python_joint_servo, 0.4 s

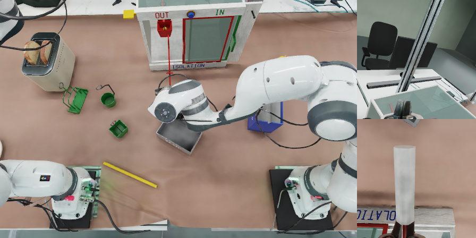R joints 40 36 29 -98 -73 124 -70, 414 82 151, 65 0 -76, -2 100 -1, 6. L joints -1 -16 -6 -113 -77 144 61, 632 339 653, 70 -67 -25, -57 -73 37, 0. Camera -50 34 1037, 33 1 -94, -1 -100 -1
right.servo_j([0.701, 0.622, 0.512, -1.709, -1.277, 2.172, -1.219])
right.gripper.move(0.006)
left.servo_j([-0.024, -0.284, -0.106, -1.974, -1.353, 2.507, 1.061])
left.gripper.move(0.000)

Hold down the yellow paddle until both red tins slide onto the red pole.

right.servo_j([0.687, 0.695, 0.486, -1.606, -1.318, 2.218, -1.277])
right.gripper.move(0.000)
left.servo_j([-0.031, -0.107, -0.040, -1.858, -1.389, 2.297, 1.350])
